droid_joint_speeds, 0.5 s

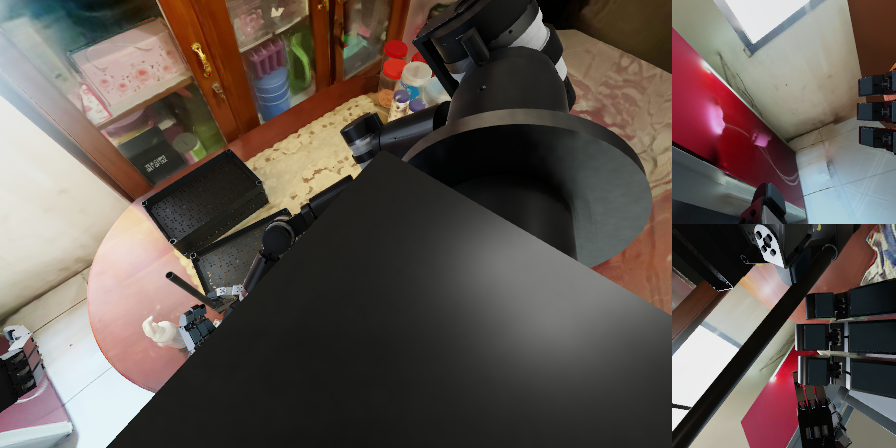R joints 129 -70 -165 -57 98 31 -165, 405 2 109, 100 9 -1, 9 -100 -1, 12, tips -110 -71 126, -96 -95 122, -65 -103 118, -43 -121 111. L joints -97 -65 -131 75 -52 -98 -16, 610 419 187, 78 54 -32, 52 -84 -14, 114, tips -112 42 144, -162 175 129, -136 197 129, -109 215 122. Torso joints 127. Base. Head -52 62. Camera 19 -49 923, 29 -37 -88, -79 -62 0

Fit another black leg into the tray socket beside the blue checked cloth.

[0.00, -0.01, 0.00, 0.01, 0.00, -0.01, 0.00, 0.90, 0.000, 0.000, 0.000, 0.000, 0.000, 0.000, 0.000, 0.000, 0.000, 0.000, 0.000, 0.000, 0.00, 0.00, 0.00, 0.03, 0.00, -0.02, -0.03, 0.00, 0.000, 0.000, 0.000, 0.000, 0.000, 0.000, 0.000, 0.000, 0.000, 0.000, 0.000, 0.000, -0.007, 0.000, 0.000, 0.000, 0.00, 0.00]
